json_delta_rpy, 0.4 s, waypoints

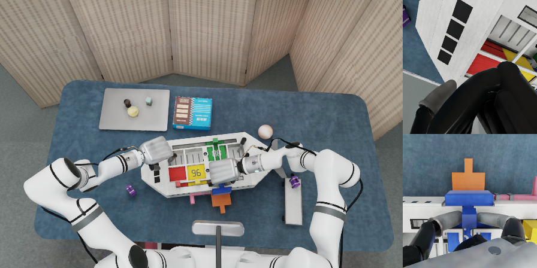R 299 -26 149, -17 -2 -99, -16 99 1, 17, tips 3 100 118, -8 118 144, -14 80 85, -30 80 74, -46 82 67. L 351 186 204, -25 -20 -95, 56 -83 2, 34, tips 8 94 125, 27 125 145, 22 86 74, 40 82 70, 57 84 61. Camera -16 50 1337, 40 0 -92, 3 -100 1

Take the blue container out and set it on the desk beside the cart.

{"right": {"position": {"x": -11.7, "y": -2.9, "z": 0.4}, "rotation": {"roll": -0.1, "pitch": -0.1, "yaw": -0.2}, "grip": 0.00, "index": {"index_x": 0.0, "index_y": -0.3, "index_z": -0.1}}, "left": {"position": {"x": 0.0, "y": -0.2, "z": 0.0}, "rotation": {"roll": 0.1, "pitch": 0.0, "yaw": 0.0}, "grip": 0.42, "thumb": {"thumb_x": -0.2, "thumb_y": 0.6, "thumb_z": -0.9}, "index": {"index_x": 0.0, "index_y": -0.2, "index_z": -0.1}}}
